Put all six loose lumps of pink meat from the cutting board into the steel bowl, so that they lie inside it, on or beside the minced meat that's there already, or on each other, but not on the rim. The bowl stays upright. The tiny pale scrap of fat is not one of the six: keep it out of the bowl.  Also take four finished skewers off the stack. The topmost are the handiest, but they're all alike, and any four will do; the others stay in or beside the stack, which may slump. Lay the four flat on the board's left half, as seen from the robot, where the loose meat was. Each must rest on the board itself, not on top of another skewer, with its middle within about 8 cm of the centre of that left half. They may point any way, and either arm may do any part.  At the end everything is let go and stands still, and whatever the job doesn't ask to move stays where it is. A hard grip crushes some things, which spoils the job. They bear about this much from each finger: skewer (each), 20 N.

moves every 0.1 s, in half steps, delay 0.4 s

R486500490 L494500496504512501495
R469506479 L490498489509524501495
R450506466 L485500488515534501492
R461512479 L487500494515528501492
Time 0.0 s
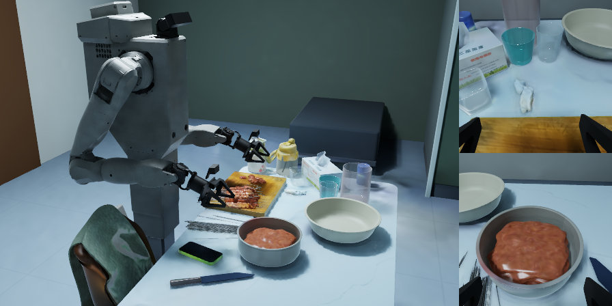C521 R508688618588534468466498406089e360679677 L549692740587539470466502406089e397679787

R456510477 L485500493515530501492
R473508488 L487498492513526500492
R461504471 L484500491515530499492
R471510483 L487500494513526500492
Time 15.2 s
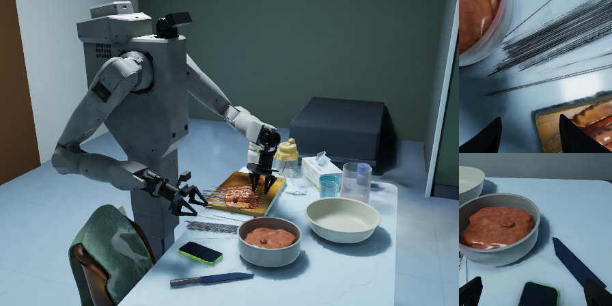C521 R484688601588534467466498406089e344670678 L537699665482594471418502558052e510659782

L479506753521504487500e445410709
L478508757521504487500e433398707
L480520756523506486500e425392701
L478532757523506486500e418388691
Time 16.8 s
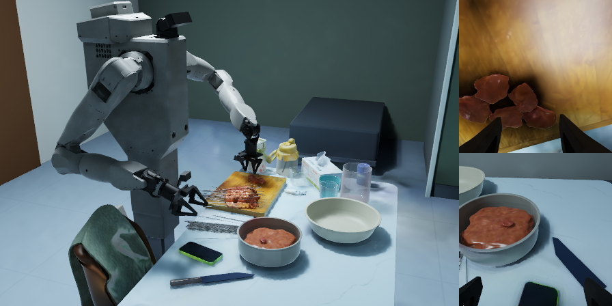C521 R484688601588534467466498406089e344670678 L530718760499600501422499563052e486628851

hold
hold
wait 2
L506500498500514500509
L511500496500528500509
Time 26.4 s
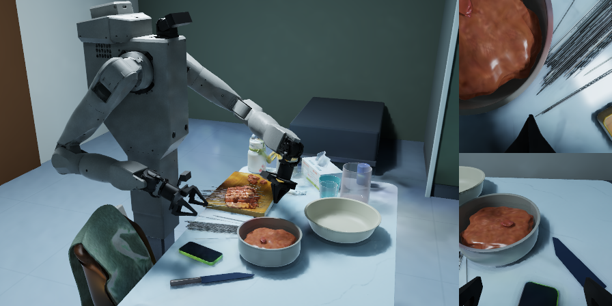C521 R484688601588534467466498406089e344670678 L552701639472592474440504580000e522646751

L487564405499488504500e445476371
L487542437499494503533e459482412
L488518464499498503533e477488453
L492502484500500500522
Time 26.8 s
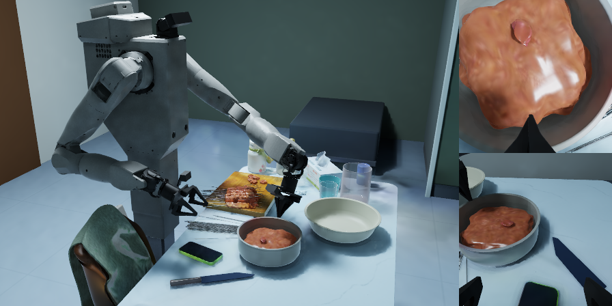C521 R484688601588534467466498406089e344670678 L553707619471591469428501570000e516644730

L506498498
L511498501
L507500502
L506500500
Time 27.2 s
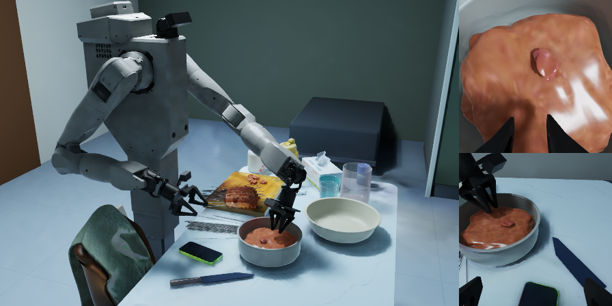C521 R484688601588534467466498406089e344670678 L550714608469590468426499568031e510642716

hold
hold
hold
hold
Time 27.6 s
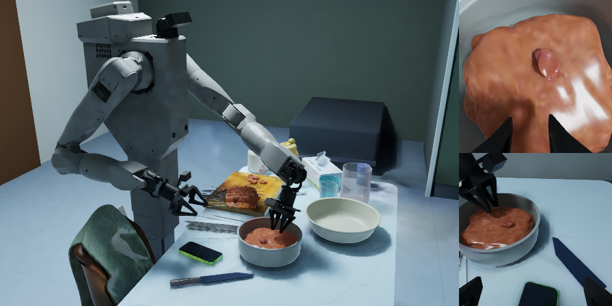C521 R484688601588534467466498406089e344670678 L550714609470590468426500567033e510641716

hold
L499484509
L498470518
L496448556499506498511
L496436592501510497512
L495452620502518495507e551520643
L496474607504516492500e538514618
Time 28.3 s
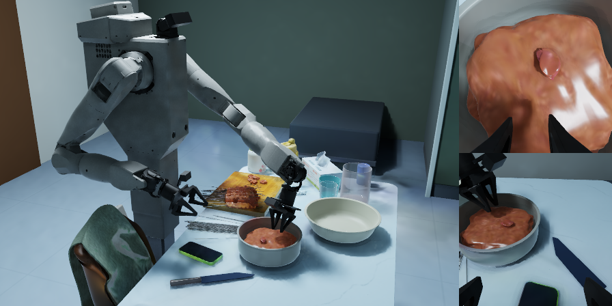C521 R484688601588534467466498406089e344670678 L551712609471590467426501567033e511642718

L492484625505520490500e534512630
L485496642505528490500
L486502655504532488500e523506647
L486506668506534487500e517498655
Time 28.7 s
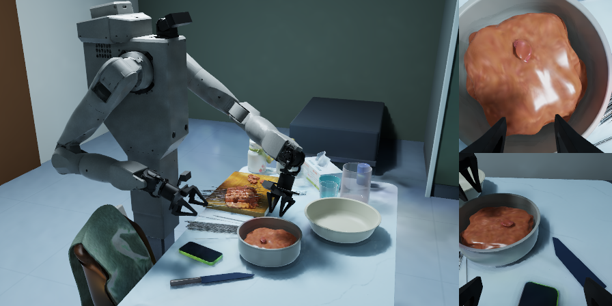C521 R484688601588534467466498406089e344670678 L550701620471590469431503572044e518644735

L485506678506536485500e513490662
L483506684506538485500e507482667
L481504691507540485500e501474671
L478504700507542485500e493466676
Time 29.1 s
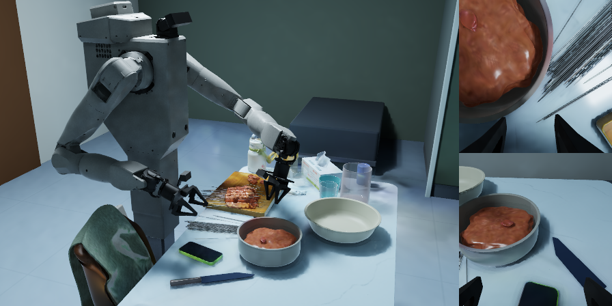C521 R484688601588534467466498406089e344670678 L548699642473593475444506582044e523645757

L477504704507544483500e486460680
L477502711507546483500e476452684
L475502718509546482500e465446688
L475506722508548480500e454442687
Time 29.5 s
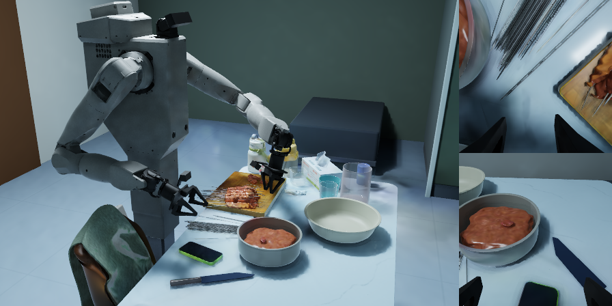C521 R484688601588534467466498406089e344670678 L546699666477596481461508592044e525643779

L473508725508550480500e442436689
L471522724508550480500e429438683
L469534724508552480500e419438678
L468552716509552482500e412444663
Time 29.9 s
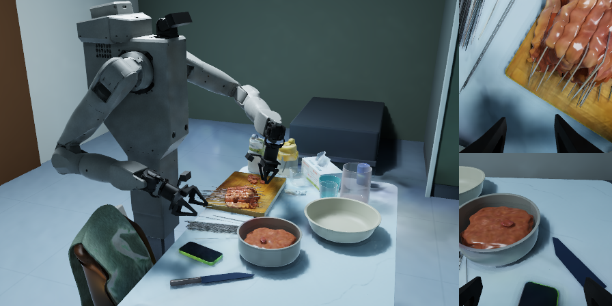C521 R484688601588534467466498406089e344670678 L544699691482598488481508598044e522637801

L466568708509550482500e408448650
L467578689509546484500e413456627
L468582665509542489500e421464603
L472566622508530493500e444474570
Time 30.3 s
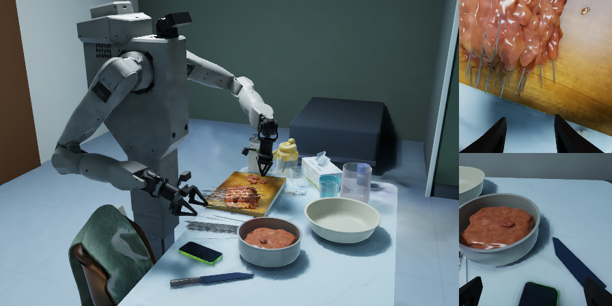C521 R484688601588534467466498406089e344670678 L542702715490599493503507600044e515631821

L477542575508512497500
L490512520
L499496492
L498498494
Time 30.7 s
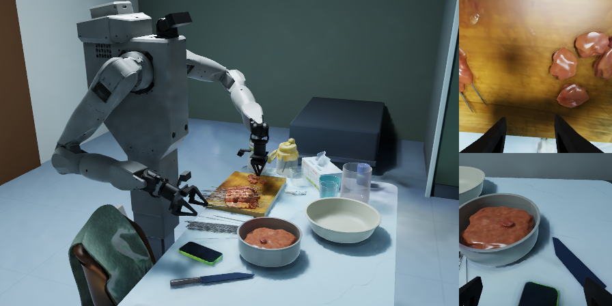C521 R484688601588534467466498406089e344670678 L539714743499600498529502596044e504625839

L497500497
L497500497
hold
hold
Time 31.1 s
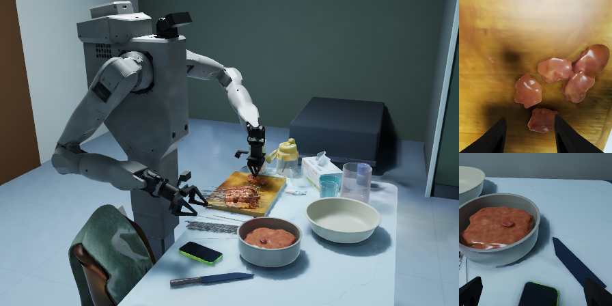C521 R484688601588534467466498406089e344670678 L537718750500600501532499595044e500623844

hold
hold
hold
L494512500500514500500
L490522501500526500500
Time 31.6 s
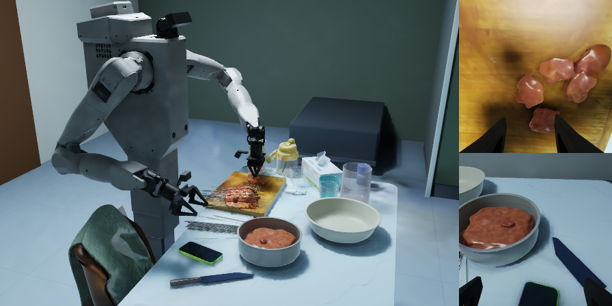C521 R484688601588534467466498406089e344670678 L537718749500600500532500595044e500623843

L488538502501526502500
L488548502501518502500
L495540504503508501500
L495526504
L499516503
L503514503e509492497
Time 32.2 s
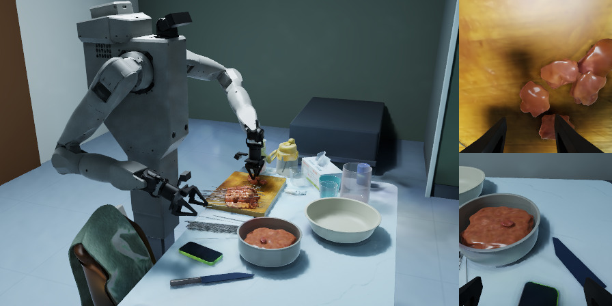C521 R484688601588534467466498406089e344670678 L535722748501600499547500589044e500625843

L501510504500500500495e509490497
L507500502499500498495
L500500500500500500500
L500500500500500500500
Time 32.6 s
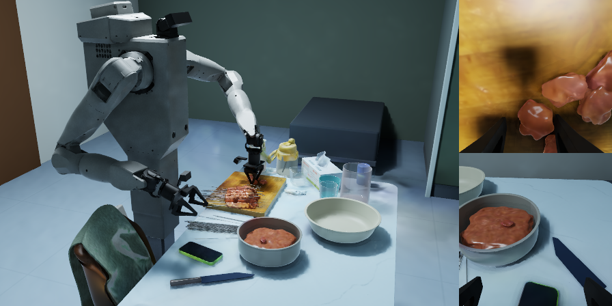C521 R484688601588534467466498406089e344670678 L534727749499600500549500587044e501627841

L503500503
L506500504
L503500503
hold
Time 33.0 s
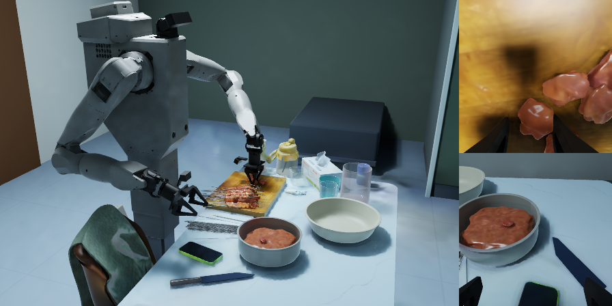C521 R484688601588534467466498406089e344670678 L534727748500600499549501587039e501626841

L501500504500500500495
L501500504500500500495
L501500504500500500492
L501502502500500500492
L500500500500500500492
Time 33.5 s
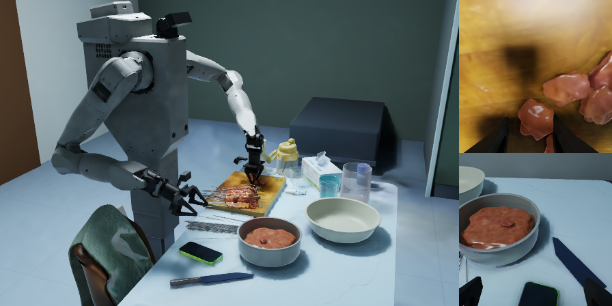C521 R484688601588534467466498406089e344670678 L534727748500600499549501587038e501626841

L500500500500500500492
L501500502500500500492
L500500500500500500492
L500500500500500500495
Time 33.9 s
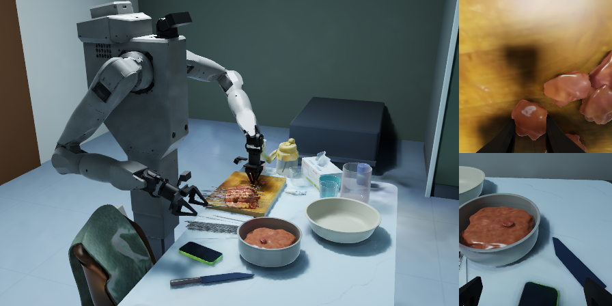C521 R484688601588534467466498406089e344670678 L534727748500600499549501587026e501626841

L500500500500500500506
L500476500
L500452500
L503442501
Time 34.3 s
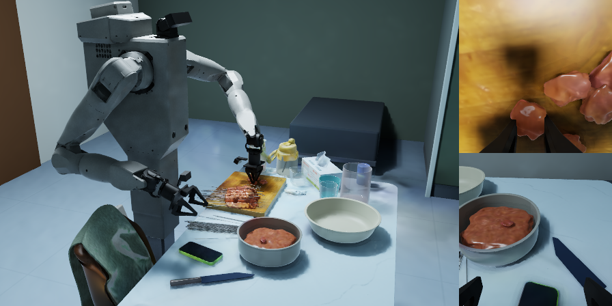C521 R484688601588534467466498406089e344670678 L534727748500600499549501587023e501626841

L511446502
L506470504
L499490503
hold
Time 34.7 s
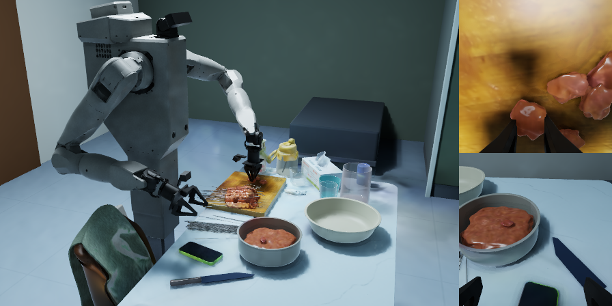C521 R484688601588534467466498406089e344670678 L533722748499600499549502587023e501625842

hold
hold
hold
hold
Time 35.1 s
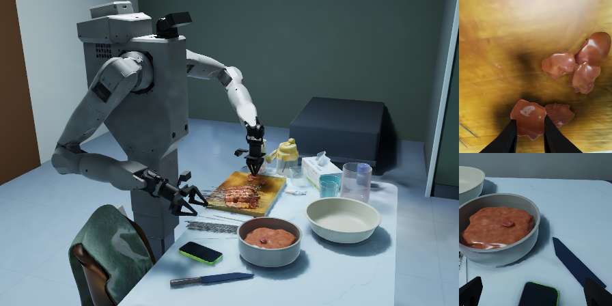C521 R484688601588534467466498406089e344670678 L535716747500600498549501587023e501622844

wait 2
L502490487501494502500
L503478472499488504500
L510454431498478507500
L519434396496470508500
L525432364492466509500
L523440357493462511500
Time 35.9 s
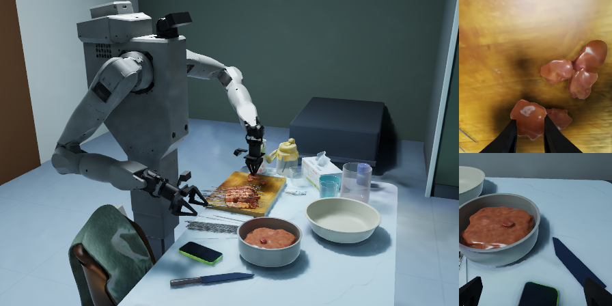C521 R484688601588534467466498406089e344670678 L534716748498600501546501589024e502622842

L523462357496462512500
L519474352494464513500
L520488349496464512500
L518494344496464514500e539550368
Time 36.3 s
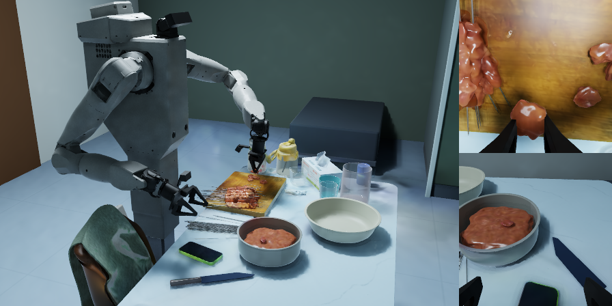C521 R484688601588534467466498406089e344670678 L536705729490599498524505597024e510626832

L518498337496462514500e534548359
L519496328497460516500e529544350
L519498322497458516500e525538344
L519496314495454516500e518534335
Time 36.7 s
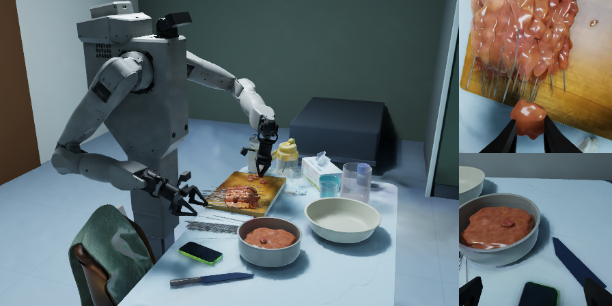C521 R484688601588534467466498406089e344670678 L540701705483598493499507600024e519634812

L520494305495452516500e511528329
L520494301496452518500e502524322
L520494294496450518500e493518314
L520494288496448518500e484512307
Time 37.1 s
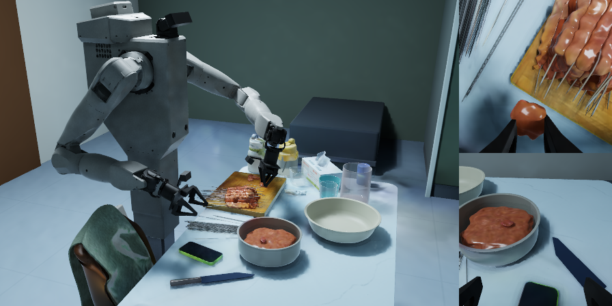C521 R484688601588534467466498406089e344670678 L543702681477597487476507597024e523641791

L519496284494448519500e475506297
L518498289496448518500e467500298
L512498327497458516500e468496333
L509510330497462516500e458490328
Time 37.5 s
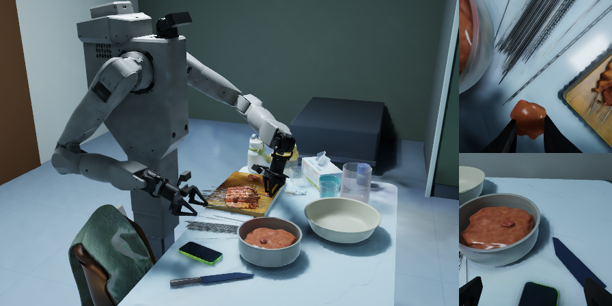C521 R484688601588534467466498406089e344670678 L547702657473594481454505589024e524644769

L509522330496464514500e448480317
L507548354497474510500e443478329
L504568376498482507500e437474335
L499564410499488504500e447476370
